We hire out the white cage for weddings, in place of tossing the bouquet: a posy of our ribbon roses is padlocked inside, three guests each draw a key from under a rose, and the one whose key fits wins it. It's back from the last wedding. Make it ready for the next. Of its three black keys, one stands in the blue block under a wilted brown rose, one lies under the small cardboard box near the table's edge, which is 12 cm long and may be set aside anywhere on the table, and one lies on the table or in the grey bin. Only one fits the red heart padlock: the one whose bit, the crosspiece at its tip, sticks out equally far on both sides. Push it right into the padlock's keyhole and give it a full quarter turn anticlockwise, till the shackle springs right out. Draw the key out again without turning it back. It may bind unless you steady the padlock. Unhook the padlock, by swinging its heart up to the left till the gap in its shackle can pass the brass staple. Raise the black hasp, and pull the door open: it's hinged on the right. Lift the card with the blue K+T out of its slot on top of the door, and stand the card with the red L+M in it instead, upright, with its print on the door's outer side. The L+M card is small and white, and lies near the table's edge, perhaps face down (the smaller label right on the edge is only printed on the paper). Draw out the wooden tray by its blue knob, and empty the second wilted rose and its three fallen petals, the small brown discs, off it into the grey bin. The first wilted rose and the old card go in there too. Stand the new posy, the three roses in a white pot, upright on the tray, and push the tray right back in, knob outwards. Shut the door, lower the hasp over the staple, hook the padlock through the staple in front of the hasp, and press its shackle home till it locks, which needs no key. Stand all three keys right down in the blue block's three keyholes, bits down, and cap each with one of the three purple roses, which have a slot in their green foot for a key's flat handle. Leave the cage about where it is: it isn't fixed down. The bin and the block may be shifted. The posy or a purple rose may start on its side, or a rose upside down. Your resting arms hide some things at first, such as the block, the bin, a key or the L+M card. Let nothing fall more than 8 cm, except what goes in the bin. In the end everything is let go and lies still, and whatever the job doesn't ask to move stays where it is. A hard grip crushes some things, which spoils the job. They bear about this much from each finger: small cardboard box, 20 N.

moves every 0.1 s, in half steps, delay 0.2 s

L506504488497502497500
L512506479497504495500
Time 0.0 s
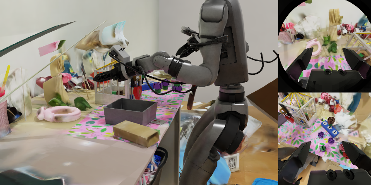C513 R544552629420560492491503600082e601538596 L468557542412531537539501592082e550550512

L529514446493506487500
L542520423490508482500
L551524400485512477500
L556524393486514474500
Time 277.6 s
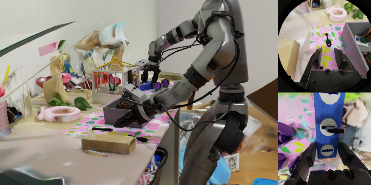C513 R512588641482598493433493574049e553521621 L485584496421552533539500592033e552528478

R505500505
R503500505
R503500505
R505500505
R505500503
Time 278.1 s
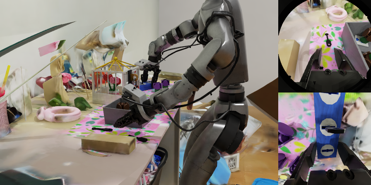C513 R512588642482598492433493574049e553521620 L485584496421552533539500592033e552528478

R505500505
R505500505
R505500505
R505488503
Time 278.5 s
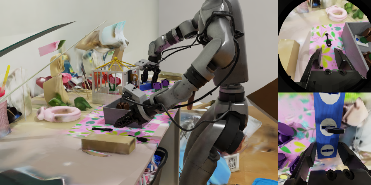C513 R512588641482598493433493574049e553520621 L485584496421552533539500592033e552528478

R507476503
R508458500
R501442494
R512428481494494501490
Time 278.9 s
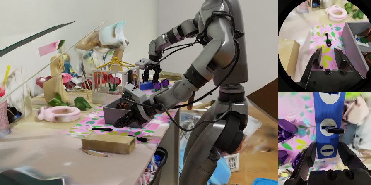C513 R514587642484599494432493573049e555519623 L485584496421552533539500592033e552528478

R524420468491484498490
R533420445494464501490
R531424419499448504490
R518446400508438510490
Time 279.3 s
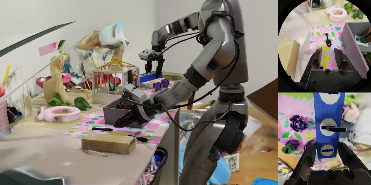C513 R518575640486599493428495569049e563511628 L485584496421552533539500592033e552528478

R503466395516436515490
R490496394520436516490
R490514402525436513490
R485534399518436506490
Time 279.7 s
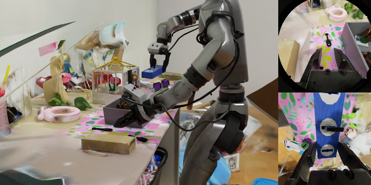C513 R522567626486599491411491544049e570504631 L485584496421552533539500592033e552528478

R485546397510434500490
R492556410500442492490
R499556422493448489490
R502548446487462487490
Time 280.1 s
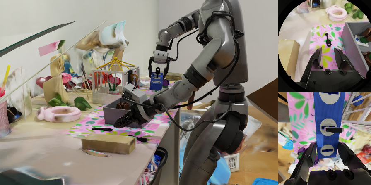C513 R520574605486599493401486501049e562511628 L485584496421552533539500592033e552528478

R501538457485470487490
R500524471488480492490
R499514476488486494490
R499504486493492497490
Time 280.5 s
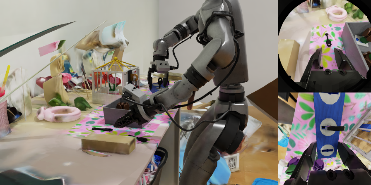C513 R520582595496599485402493480049e557517625 L485584496421552533539500592033e552528478

R498500490496496499490
R498496492
R496496491
R496496491
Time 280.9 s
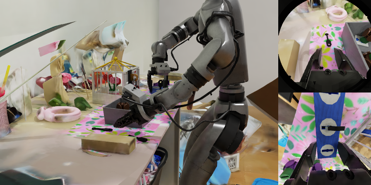C513 R520584594498598483403494476049e556518624 L485584496421552533539500592033e552528478

R496496493
R496496493
R496494493
R496496493
R496496493
R496496493
R498494490
R498494490
R498504490495498503490
R498514490495500503490
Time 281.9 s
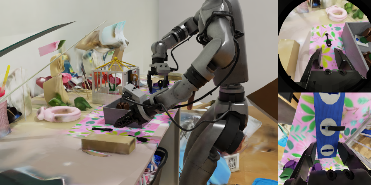C513 R520584594499598483403494475049e556518623 L485584496421552533539500592033e552528478

R498520492
R501520494
R500516498
R499512496
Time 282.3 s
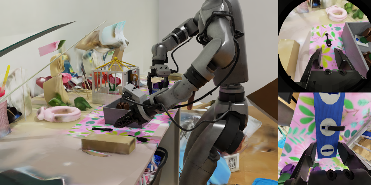C513 R520586593498598480403493476049e556519623 L485584496421552533539500592033e552528478

R499508496498498502519
R499504496498498502519
R500502498498498502517
R502502500
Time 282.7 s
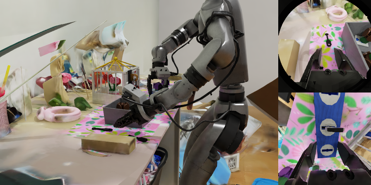C513 R520588593497598480403492476058e556520622 L485584496421552533539500592033e552528478

hold
hold
hold
hold
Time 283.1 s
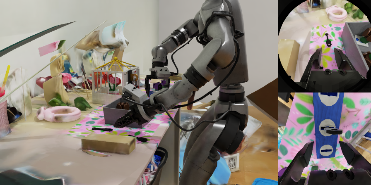C513 R520588592496598480404491475067e556520622 L485584496421552533539500592033e552528478

hold
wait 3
R500486502 L486504503500502500508
R500474502 L473508508500504500508
R501448504498502500500 L460516513500506498510
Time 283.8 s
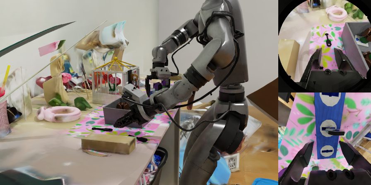C513 R520588592496598480404491475067e556520623 L484583496421551533539500592034e552528479

R501430504496504501500 L460526513497508497506
R509444504479520507492 L469530509497506497500
R516468500464536514492 L482532504
R518484500453546519487 L494526501
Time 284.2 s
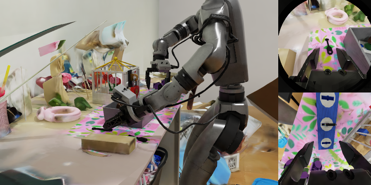C513 R520580595494598480403490477066e559516626 L477585499421550536542500591045e547532482

R510480498450546526491 L495518503
R506478499449548528487 L497508503
R506478499449548528491 L497504505
R507478503449550528487 L499500504500502500491
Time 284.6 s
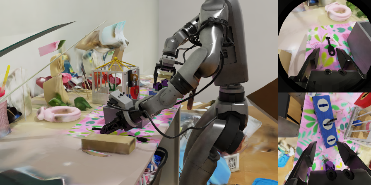C513 R525578596480591463402480503052e570513629 L475589499422552536542500591045e544535485

R508480506451550527491 L499500504500502500491
R508480510450550526487 L499500504500502500484
R509480512450550526491 L499500504500502500489
R511482512450550526487 L499500504500502500483
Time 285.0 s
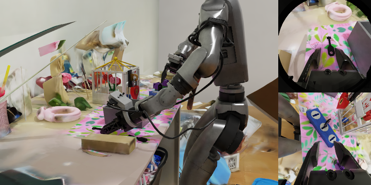C513 R529576597452570448414471541034e582512629 L475589499422552536542500591035e544535486

R513482513450550526492 L499500504500502500489
R516484515452552525488 L499500504500502500478
R518486518452552525491 L499500504500500500479
R518488518456548522490 L498500502500500500480
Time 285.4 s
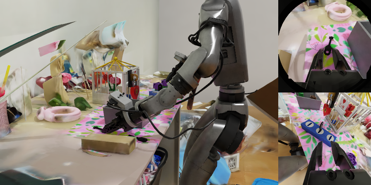C513 R532574598428546449434477572019e589517625 L475589499422552536542500591021e544535486

R521490520459544519495 L498500502500500500480
R520492518466536514500
R520494514472530510500
R517500511481520506500
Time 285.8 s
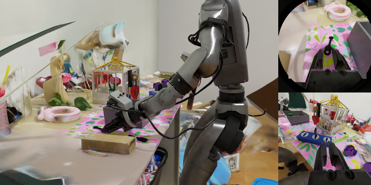C513 R533572600410522462459490591007e595525619 L475589500423552536543500590021e544535486

R517504504486514503500
R515506503493508497500
R514506499495504497500
R512508497
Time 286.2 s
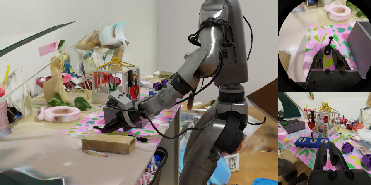C513 R534570602405513471470497595007e596529615 L475589500423552537543500590021e544535486

R512508497
R512508497497502495500
R510508498497502495500
R509508496
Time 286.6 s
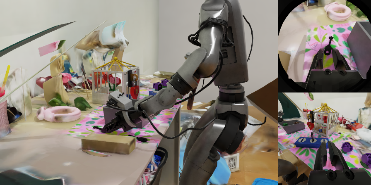C513 R534570602405513472471498596007e596529615 L475589500423552536543500590021e543535486

R512510497
R512508497
R512508497
R512508497
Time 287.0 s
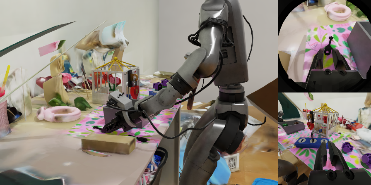C513 R534570602405512472471498596007e596529615 L475589500422552536543500590021e543535486

R512508497
R512508497
R512508497 L500500502500500500514
R512510497 L500500500500500500511
R512510497 L500500502500500500509
R512510497
R512508497
R512508497
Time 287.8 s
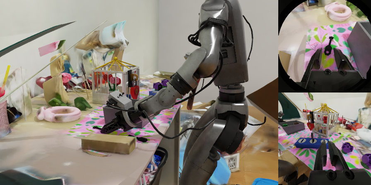C513 R534570602405512472472498596007e596529615 L475589500422552536542500591030e543535486

R510508498 L500500502502506500500
R510506498 L500500502502512500500
R510506498 L500500500500522502500
R508506498 L500498500501530504500
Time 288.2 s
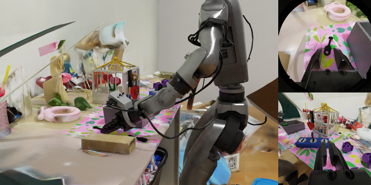C513 R534570602405513472472499596007e596529615 L475589500423552538544500590030e543535487

R508506498 L501500496501530504500
R508506498 L505506493498528502500
R508506498 L508508490498518500500
R508506498 L513506487493508497500
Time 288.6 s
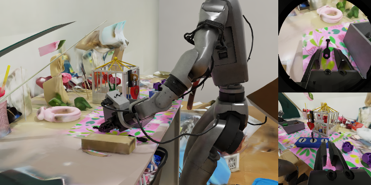C513 R535570602405513472472499596007e597529615 L474589502429549550557499582030e538536490

R508506500 L512502489496504499500
R508506500 L503500497
R506504501 L503500495
R506502499 L501500496
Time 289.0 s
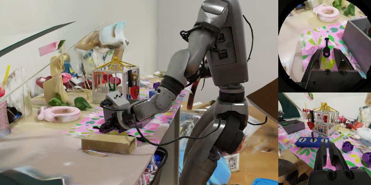C513 R535571602405513472472499596007e597529615 L474589501433549555563500578030e533537496

R506502499
R506502499
R506502499
R506502499
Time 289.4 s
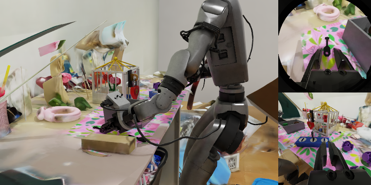C513 R535571602405514472472499596007e597529615 L475589501432550554563500578030e533537496

R506502499
R506502499
R506502499
R504502499
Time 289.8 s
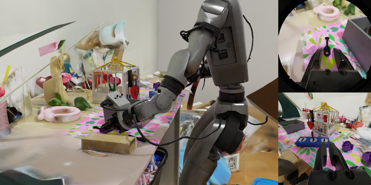C513 R535571602405514472472499596007e597529615 L475589501433550554563500578030e533537496

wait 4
L500502498497502497500
L500504498494504493500
L499506496494504491500
L503508495493502489500
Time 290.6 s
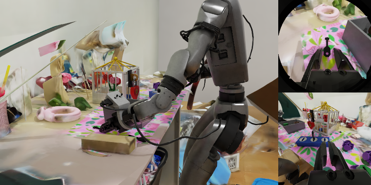C513 R535571602405514472472500596007e597529615 L474589501433550555563500577030e532537496

L503506497496502493500
L504506499
L504506499
L504506499
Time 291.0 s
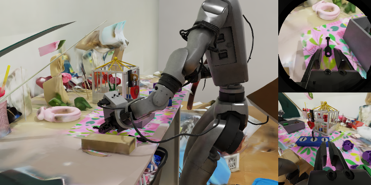C513 R536571602405514472472500596007e597529615 L474589500436554555565500576030e531536496

L505504497497500497469e513498487
L505506497497500497469e513498487
L504504499500500498482
L504504499500500498484
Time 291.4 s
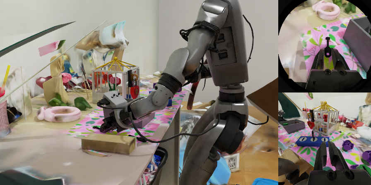C513 R536571602405514472472500596007e597529615 L474589501436554555565500576018e532536495

L504506499500500498484
L504506499500500498484
L504506499
L504506501e506498492
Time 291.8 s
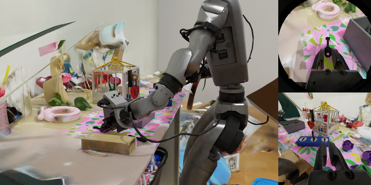C513 R536571602405514472472500596007e597529615 L474589500436554555565500576017e533536495

L504506501e506498492
L504504501e508498490
L506506501e506498490
L506506501
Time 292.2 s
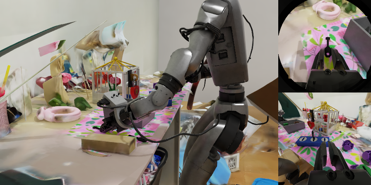C513 R536571602405514472472500596007e597529615 L474589500436554554564500577017e532536495

L504506501
L504506501
L504506501e505496493
L504506501e506498492
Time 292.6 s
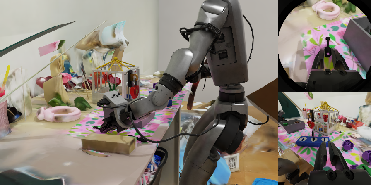C513 R536571602405514472472500596007e597529615 L474589500436554554565500576017e532536495

L504504501e506498490
L506506501e506496490
L505506503
L505506503
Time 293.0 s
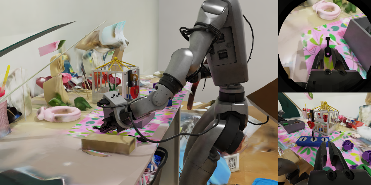C513 R536571602405514472472500596007e597529615 L474589500436554554564500576017e532536495

L506506501e504496491
L506506501
L506506501
L504506499
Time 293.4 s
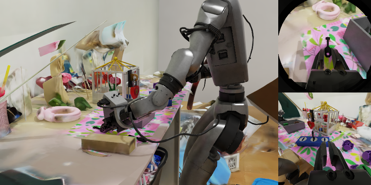C513 R536571602405514472472500596007e597529615 L474589501436554555565500576017e532536495

L506506499
L506506499e503496493
L506506499
L506506499
